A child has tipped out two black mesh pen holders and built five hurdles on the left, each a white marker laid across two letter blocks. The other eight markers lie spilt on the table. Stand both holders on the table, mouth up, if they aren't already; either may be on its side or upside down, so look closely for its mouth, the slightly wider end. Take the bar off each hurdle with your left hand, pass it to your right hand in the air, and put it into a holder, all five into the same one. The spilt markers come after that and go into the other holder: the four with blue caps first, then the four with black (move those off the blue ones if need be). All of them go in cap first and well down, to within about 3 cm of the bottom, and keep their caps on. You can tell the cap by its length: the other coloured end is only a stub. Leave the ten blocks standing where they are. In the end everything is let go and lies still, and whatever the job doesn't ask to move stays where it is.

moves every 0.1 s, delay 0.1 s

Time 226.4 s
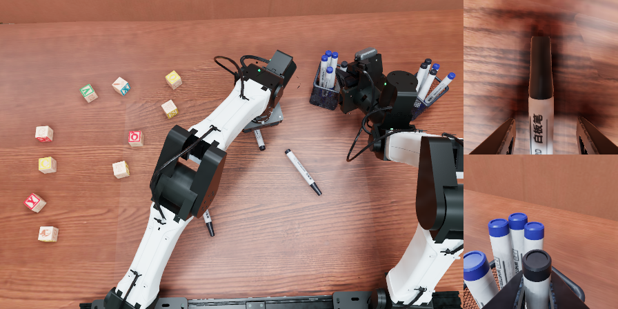C570 R557698376461535585591501542014 L507723352496599515597500526041

R501497500501501499540 L498502500500500501460
R500499500501501499533 L498503498499500500485
R500501500500500500513 L498503498499500500488
R500502500500500500506 L498503498499500500488
L498503498499500500488
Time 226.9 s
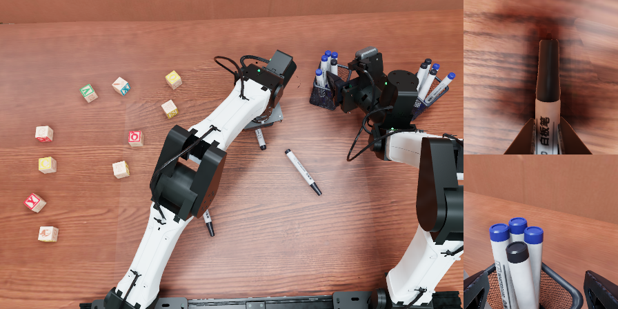C570 R557697376461534585591501542066 L507723353496599516597500526013

L498503498
L498503498
R502491496501501500500 L500489502501500499490
R503480493502500500500 L503476505502500498490
R505472488 L503460504501499497490
R505473484 L505445506502498494490
R502476480 L509437506499495485490
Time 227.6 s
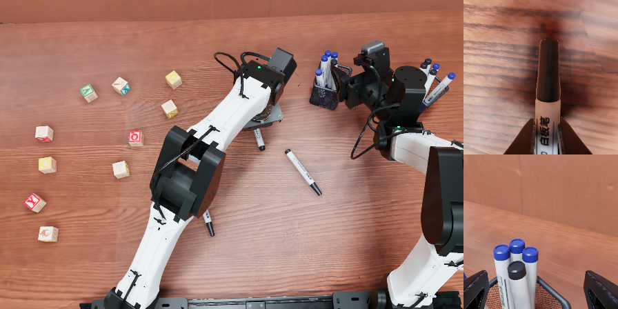C570 R560685374462531587592499540066 L507716351495599512597502526013

R499477478498497500500 L510434501494492477490
R493473476501494500500 L512425498489487465490
R489469475503492500500 L515420496486483456490
R477474468506487500500 L518425488480481452490
R468479463508483500500 L521427480476480450490
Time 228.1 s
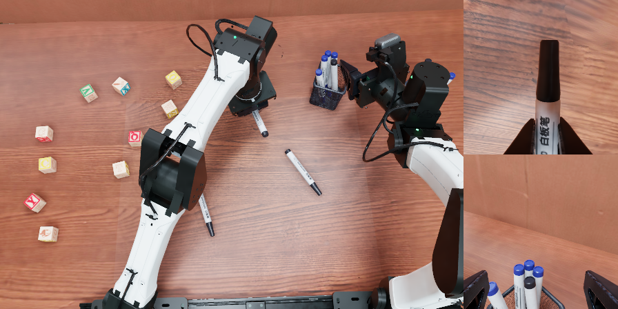C570 R559671367458526587590495544066 L506702350525597496588479543013

R459486458510479499500 L525421478476481449490
R453489456511477499500 L526416476476481448490
R446491453512474498500 L525415476476481448490
R444493451512473498500 L522415476475482449490
R445496450512474498500 L519422476476484454490
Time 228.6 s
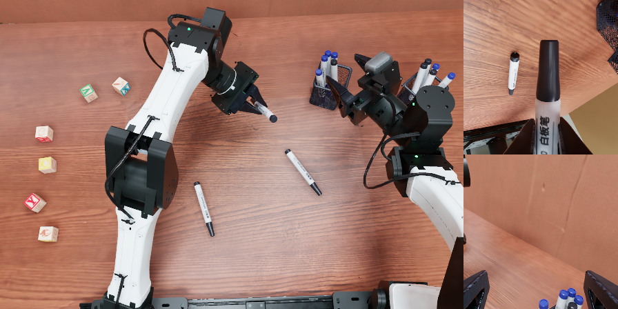C570 R542659349436506576574480564066 L513685344579560487548454574013

R446499450512474498500 L515428477477487458490
R448503453510476498500 L510447478480491468490
R450506457509477497500 L505463480481495477490
R454510473507482498500 L502483485484498486490
R458513489505486498500 L500495490487499491490
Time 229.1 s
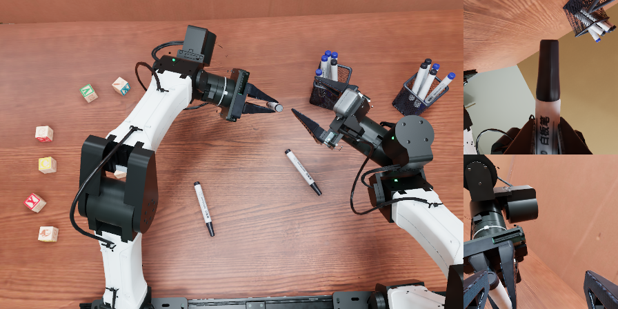C570 R523653334417493556554463575066 L517680340594533490525457587013

R466523501500490498500 L499490494493500493490
R472529508498493498500 L499485495495501494490
R479526510498496499500 L499482497497501494490
R483529511496497499500 L499482497498501494490
R489529510495499499500 L499482497498501494490
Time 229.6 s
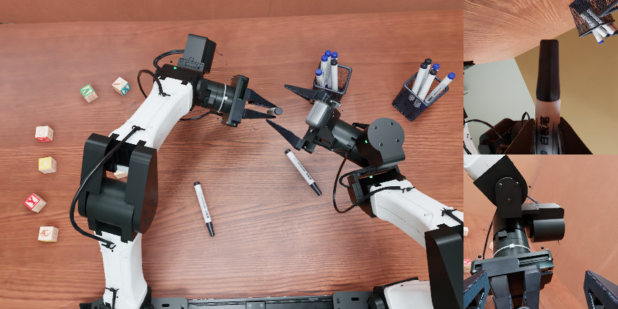C570 R515661335413494549547461579066 L517681339594532489524459588013

R492526510496499499500 L499483497498501494490
R494520506496500499500 L499483498498501494490
R495518503495500499500 L499483498498501494490
R495514501496500499500 L499483498498501495490
R495514501496499499500 L499483498499501495490
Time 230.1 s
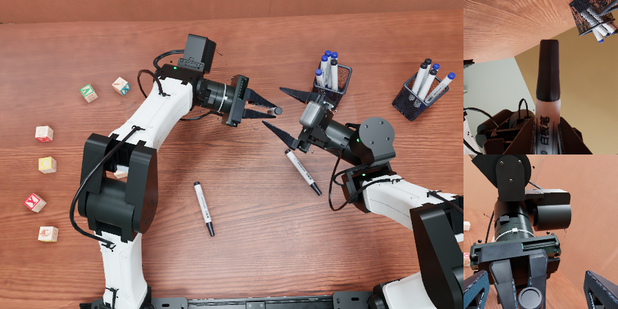C570 R514664337413494549547462579066 L517681339594532489524460588013

R495514501496499499500 L499483498499501495490
R495514501496499499500 L499483498499500495490
R495514501496499499500 L499483498499500495490
R495514501496499499500 L498483498498501495490
R495514501496499499500 L498482497498501495490
R495514501496499500500 L499481498499501495490
R496510500496500500500 L499481499500501494490
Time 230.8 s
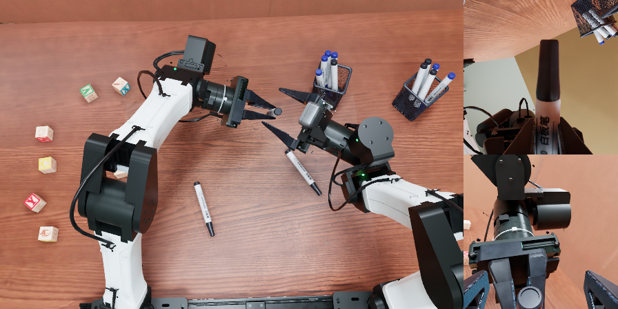C570 R514666337413496549547463580066 L517682338594532489524461589013

R497506500 L499481499500501494490
R498504500 L499481499500501494490
R499504500 L499481499500501494490
R499504500 L499481499500501494490
R499504500 L499481499500501495490
R499504500 L499481499500501495490
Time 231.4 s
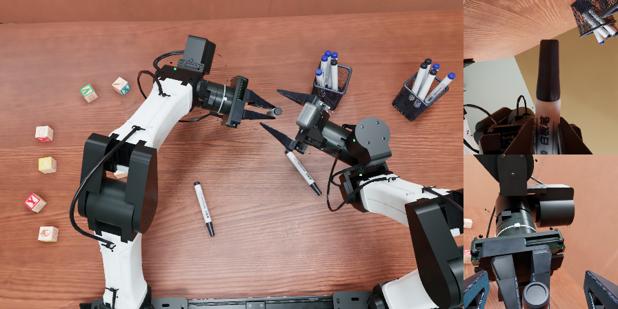C570 R513667337413496549547463580066 L517681338594531488524461589013

R499504500 L500482499501501495490
R499504500 L500483499501501495490
R500503500 L500483499501501496490
R500503500 L500484499501501496490
R500503500 L500484500501500496490
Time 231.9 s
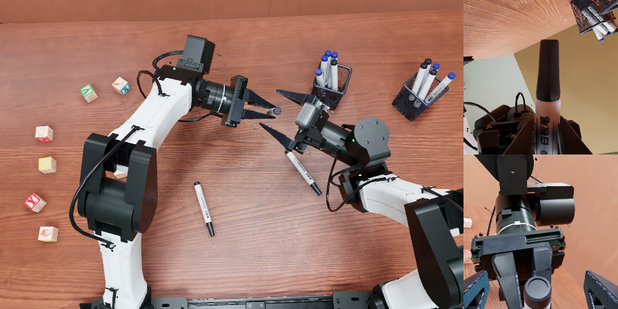C570 R513667337413496549547463580066 L517681338595530488523461589013

R500503500 L500484499500500496490
R500503500 L500485498500501496490
R500503500 L499485497499501497490
R500503500 L499485497500501497490
R500503499 L499485498500501497490
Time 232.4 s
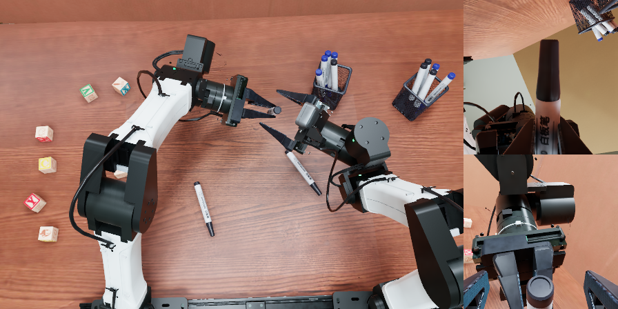C570 R513667337413496549547463580066 L517681339595530488523461589013

R500502499 L500484499501501496490
R500502499 L500484499501501496490
L500484500502501496490
R500502499 L500484500502501496490
R500502499499499500460 L500484500502501496490
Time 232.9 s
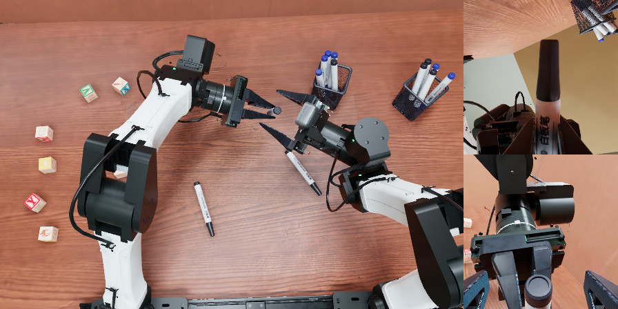C570 R513667337413496549547464580055 L517681338595530488523462589013

R500502499499499500460 L500484500502501496490
R499502499500499500460 L500484500502501496490
R499502499500499500474 L500485500502501497490
R500501499500500500487 L500487500502500498490
R500501499500500499487 L500487500
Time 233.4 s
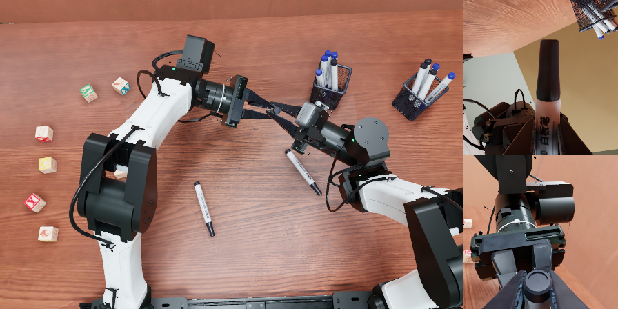C570 R513668337413496549547465581014 L517681338595529488523461589014

R500501499500500499487 L500487500
R500500500 L500487500
L500487500
L500487500
L500487500
R500500500500500500506 L500487500501500498523
L500487500501500498523
L500488500502500498517
R500498500 L500493501
L500498501
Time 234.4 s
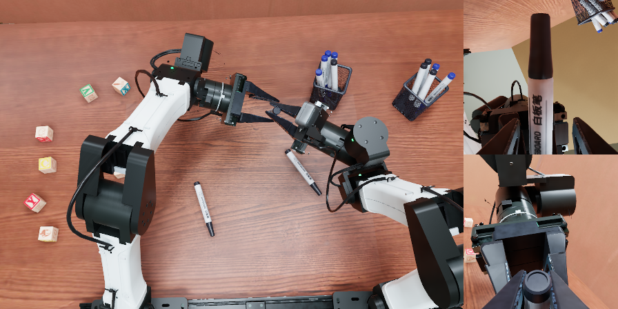C570 R513668337413497549547465581014 L517677338596526488522460589035

R500498500
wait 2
R507495496503500501500 L492493505502500501500
R515491493504500501500 L484486509504500501500
R525491495500502500500 L469485510510501503500
R533487497497505500500 L459492507514503506500
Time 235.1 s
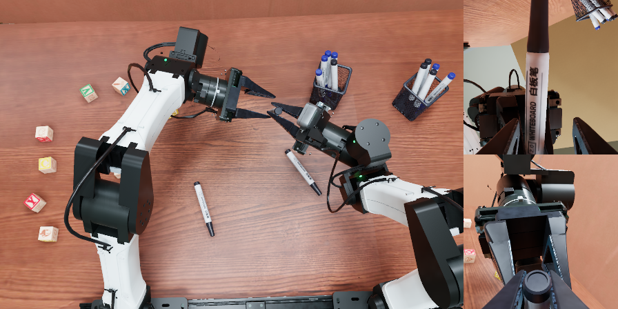C570 R518668337415498552550466580014 L509669338595528488522463590035

R539466511495511502500 L447497498525507515500
R542450523492517503500 L439502494536511524500
R548442539489523503500 L431514486541515534500
R555437549490528503500 L423517479543518540500
R562456557486532503500 L418513474543520545500
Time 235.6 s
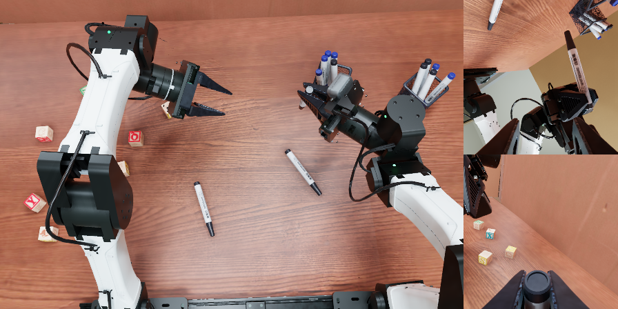C570 R535657350430514570569485571014 L483664334581559498543442569035

R565475561482534502500 L414515471539519547500
R558491558484531502500 L412521471535519549500
R552504555486528502500 L409524473533518550500
R535517542490520502500 L408524473531517551500
R521524533494514501500 L408523472530517551500
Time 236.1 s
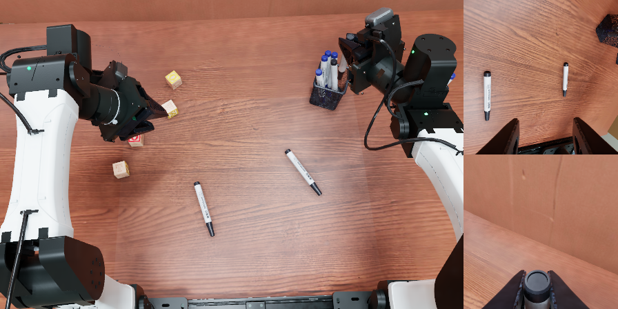C570 R552660370457533584589498546014 L450664324539587532583452530035

R510521523497508501500 L411524471527516550500
R504514519500505501500 L415526471523516548500
R503504512501503501500 L433535475514514540500
R502499506 L450543479507513531500
R500496504 L473547486499510520500
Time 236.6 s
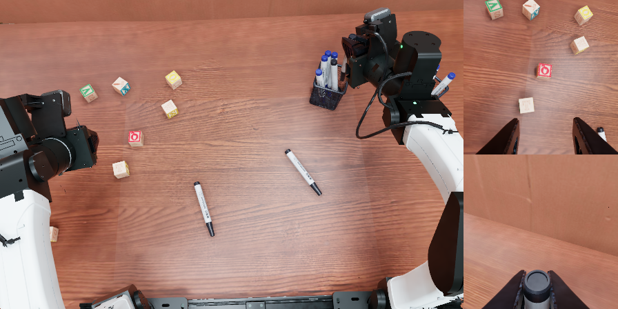C570 R554667375462537585591500541014 L422669316501579561599492509035

R500495504 L487546489494507512500
R500496503 L495535493492505506500
R499496503 L495527493492502504500
R499496503 L495521495493501503500
R499496503 L495521495493500502500
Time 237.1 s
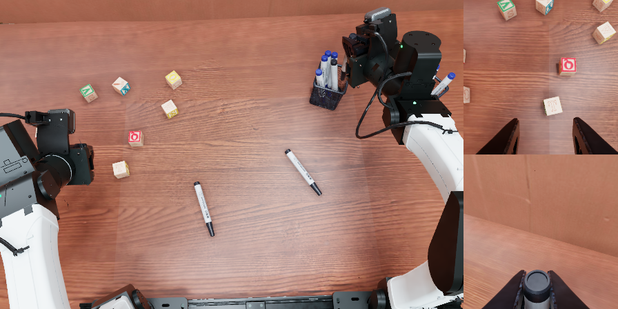C570 R554667375462536585591500541014 L421675315499579561600498504035

R499496503 L495521495493500502500
R499496503 L496520495493500502500
R499496503 L496521495493500502500
R499496502 L496520495493500502500
R499496502 L497521495493500502500
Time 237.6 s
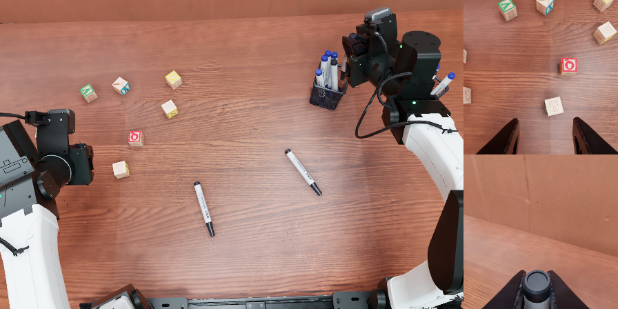C570 R554668375462536585591500540014 L421675315499579561600498504035

R499495502 L496520495493500502500
R500495502 L496520495493500502500
R500496501 L496520495493500502500
R500495501 L496520495493500501500
R500496502 L496520495493500501500
R500495502 L497517496494499501500
R500495501 L497516496494499501500
R500495501 L498515496494499501500
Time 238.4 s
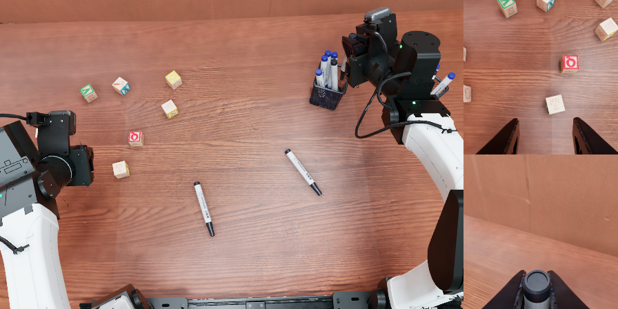C570 R554668375462536585591500540014 L420676315499580560600499503035

R500495502 L498515496494500501500
R500495501 L498515497495500501500
R500495501 L498514497495500501500
R500495501 L499515496495500501500
R500495501 L498514497495500501500
R500495501 L498514497495500501500
R500495501 L498513497495500501500
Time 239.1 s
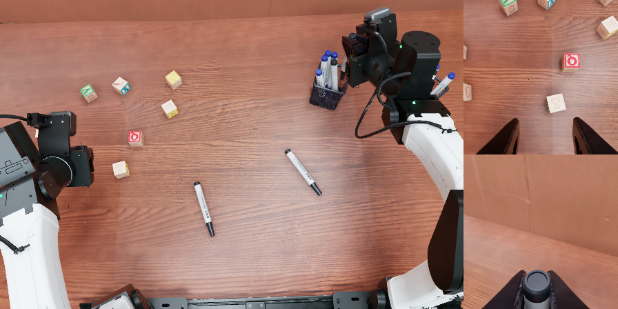C570 R554667375462536585591500540014 L420677314499580560600499504035

R500496501 L498513497495500501500
R500497501 L498513497495500501500
R500498501 L498513497495500501500
L498513497495500501500
L499512497496500501500
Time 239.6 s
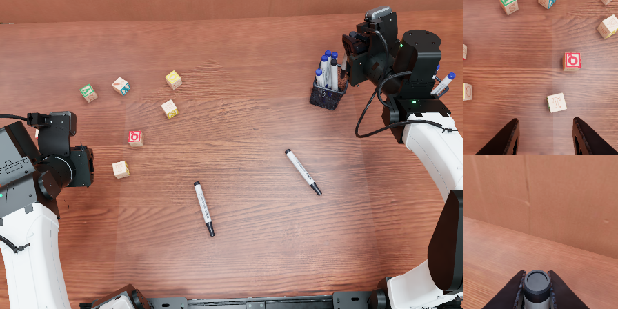C570 R554667376462535586591500540014 L420678314498581558600500504035

L500508498497500500500
L500504499
L500502500
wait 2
R500509500
R500518501
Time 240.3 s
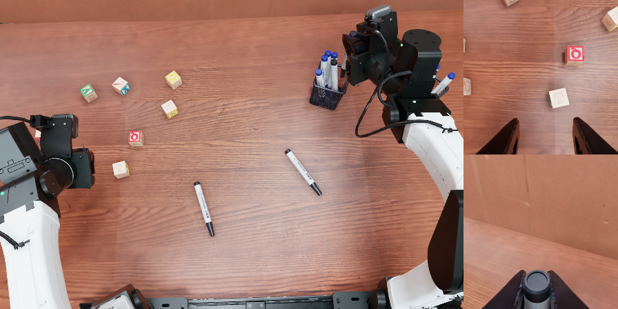C570 R554665377462532587591499540014 L420680314498583556600500504035

R500535499
R500553495495500500500
R500566490493500500500
R501567488493500500500
R500562489493500501500
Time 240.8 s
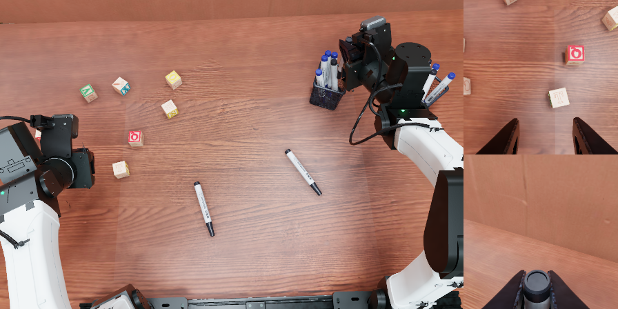C570 R554678377462530588591498540014 L420680314498583556600500504035

R500558491493500501500
R499551493494500500500
R499546494494500500500
R499533493494500500500
R498523491495500500500
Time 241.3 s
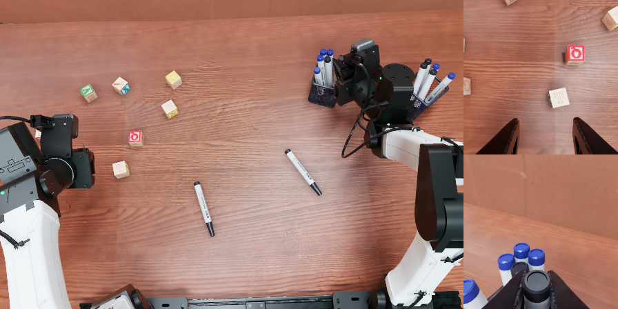C570 R554692378462532587592499540014 L420680314498583556600500504035

R499515491496499500500
R499515491496499500500
R499515491496500500500
R500515491496500500500
R500515491496500500500
R500516490495500500500
R500516491495500500500
R500515491496500500500
R500515491496500500500
R500516490495500500500
R499516490495500500500
R499515490496500500500
R500516490495500500500
R499515490495500500500
R499515491496499500500
R499515491496499500500
R500515491495500500500
R500515491495500500500
R500515491496500500500
R500515491496500500500
R500515491495500500500
R500515491495500500500
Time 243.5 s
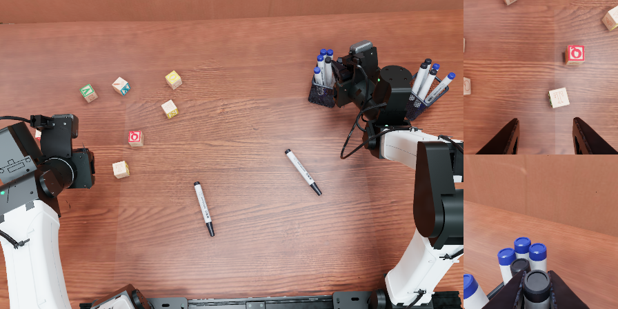C570 R554692378462531587591499540014 L420680314498583556600500504035

R500515491496500500500
R500510489496500500527
R500506487497500500527
R501498485498500500515
R503489485
R505473481
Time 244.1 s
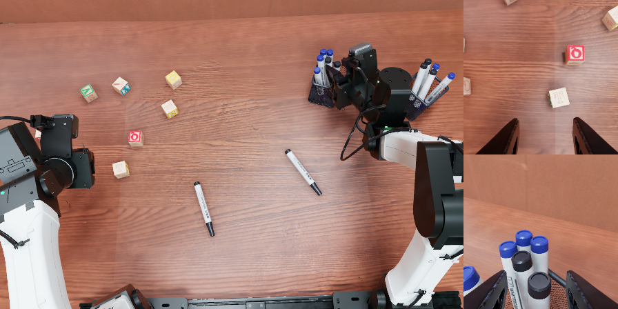C570 R554692376462534586591500540041 L420680314498583556600500504035

R508461478502500500500
R506448478502500499500
R504443479501499498500
R497458474493498494500
R490469471488497489500
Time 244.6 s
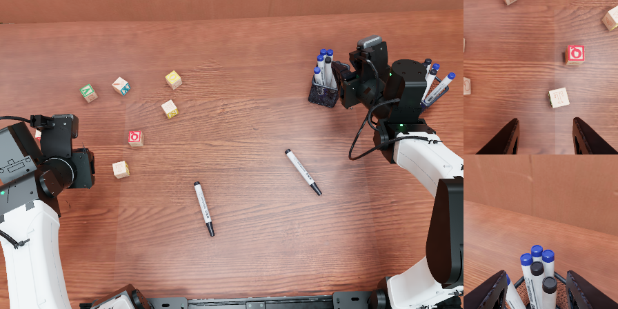C570 R554678369462540583591502541041 L420680314498583556600500504035

R480496464478496483500
R471516461471495479500
R469526459467494476500
R472527460467494475500
R475533462466495474500
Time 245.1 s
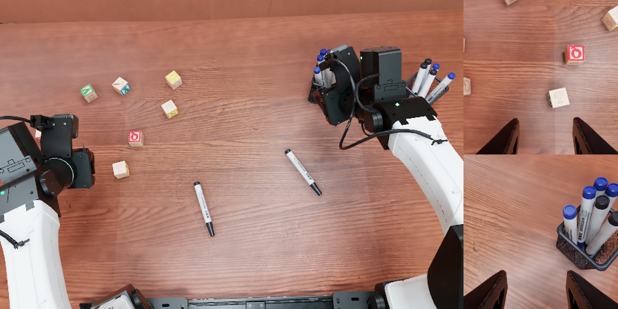C570 R540686346474587542587502550041 L420680314498583556600500504035

R476540461463495474500
R479542465465497476500
R481542470469498478500
R490544474477499483500
R498546476482500488500
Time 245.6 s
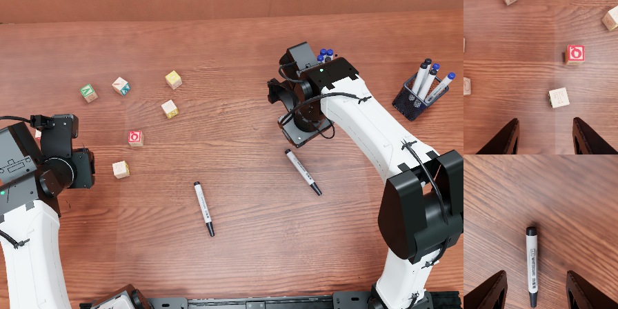C570 R530703331501600497582501557041 L420680314498583556600500504035

R505538483489501492500
R508531486493501495500
R508521487495501496500
R508515487495500497500
R507511488496500497500
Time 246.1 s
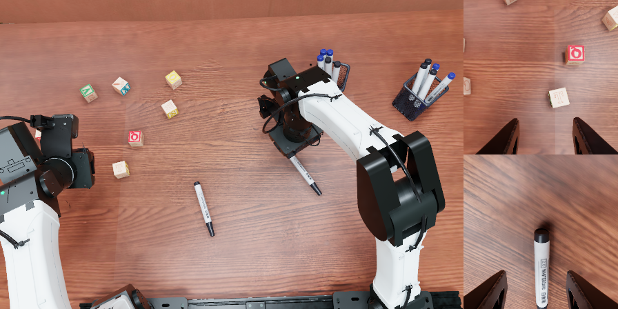C570 R530710330504600493583501556041 L420680314498583556600500504035

R507510488496500497500
R507509488496500497500
R506509488496500497500
R504505493497500498500
R502502497499499499500
R502502497
R502502497
R502502497
R502502497
R502502497
R502502497
R502502497
R502502497
R502502497
R502502497
R501502497
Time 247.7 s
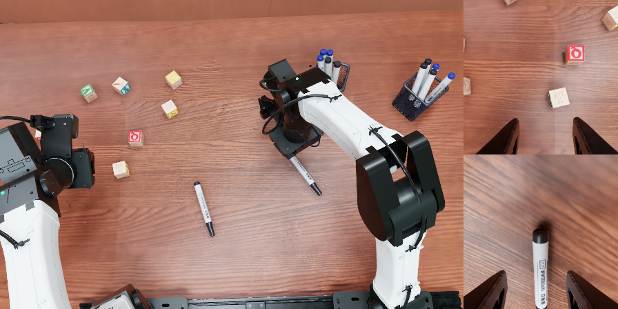C570 R530711330505600493583500556041 L420680314498583556600500504035

R501502497
R501502497
R501502497
R502502497
R502502497
R501502497
R502502497
R502502497
R502502497
R502502497
R502502497
R502502497
R502502497
R501501498
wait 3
R501506500
R502512500500501500500
R503519500
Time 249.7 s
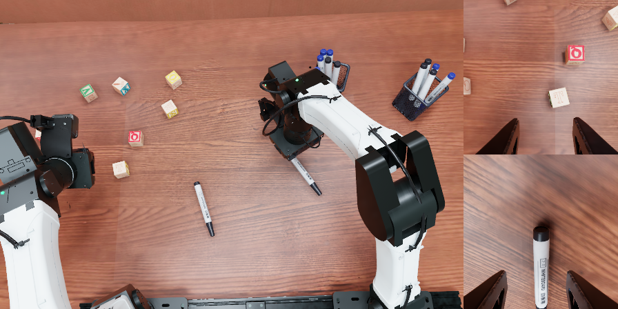C570 R531713329505600493583500556041 L420680314498583556600500504035

R503523500
R504525499
R503524499
R503520500
R502516500
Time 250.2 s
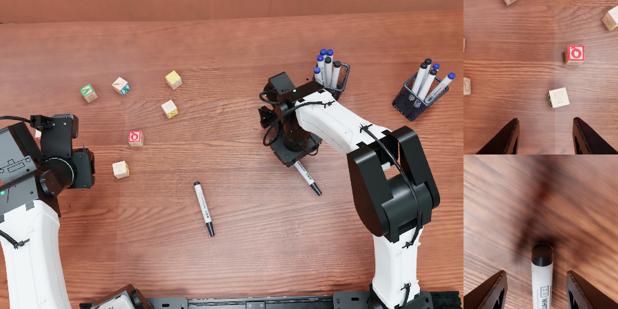C570 R531722328505600492583500556041 L420680314498583556600500504035

R502510500
R502505501
R502504501
R502504501
R502504501
R502504501
R501504501
R501504501
R502504501500501500460
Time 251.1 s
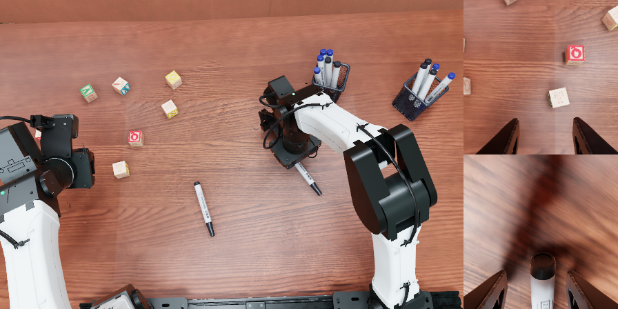C570 R531723328505600492583500556028 L420680314498583556600500504035

R502504501500501500460
R502504500499501500485
R502504501499501500488
R501504501500501500488
R501504501500501500488
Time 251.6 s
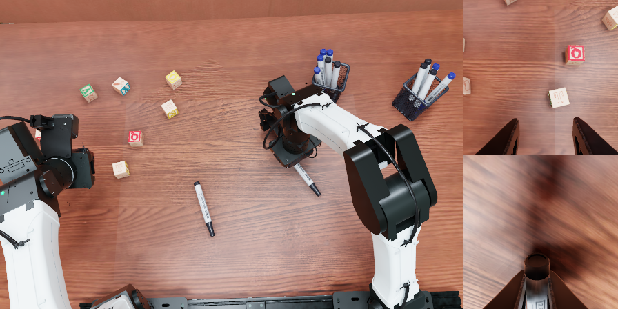C570 R531723328505600492583500556013 L420680314498583556600500504035

R499486507503501501490
R496468513506501503490
R497450515509501504490
R498433519513502506490
R505421522521502511490
R513418524528503515490
R523416528536503520490
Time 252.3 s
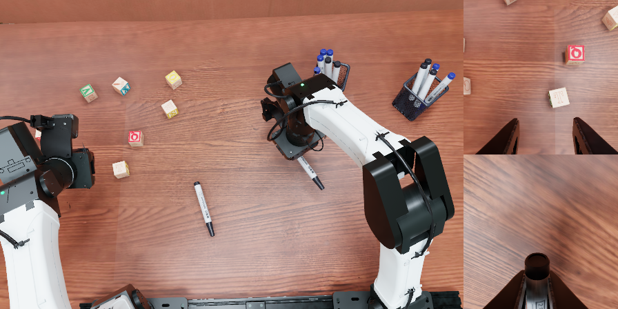C570 R532704332498600506584498555013 L420680314498583556600500504035

R528418530540503522490
R529419532542502524490
R528422531541500524490
R528426531540499524490
R528429531540497525490
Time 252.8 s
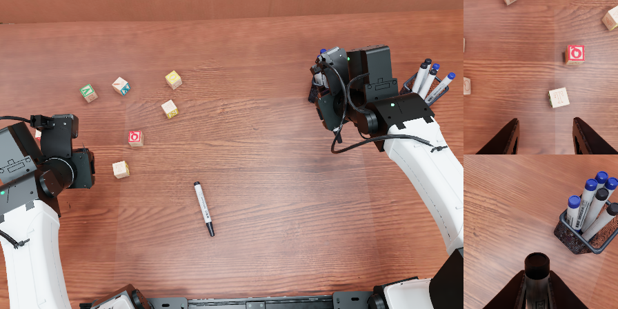C570 R546673351473571565589493544014 L420680314498583556600500504035

R525446533535496523490
R523462532530495522490
R511484527520494518490
R504506523510495515490
R494522518501495511490
